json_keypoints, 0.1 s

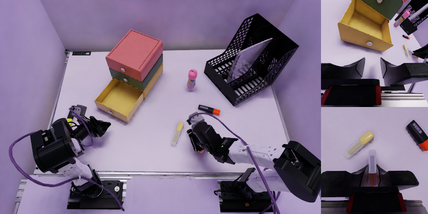R 215 -108 26, 63 36 -69, 50 -86 1, 25. L 286 300 51, 80 -55 -25, -39 -79 48, 50. Camera -171 25 972, 50 2 -86, 1 -100 -1
{"right": {"points": [139.4, -150.5, 109.3, 203.3, -88.5, 25.9, 225.9, -127.2, 26.4]}, "left": {"points": [190.0, 365.1, 80.3, 272.5, 272.2, 67.5, 299.7, 327.1, 34.1]}}

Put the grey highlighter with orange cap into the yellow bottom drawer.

{"right": {"points": [137.9, -127.7, 133.1, 210.0, -77.7, 50.6, 219.7, -95.2, 51.0]}, "left": {"points": [162.3, 355.0, 98.8, 236.5, 254.6, 91.9, 268.5, 305.3, 55.4]}}
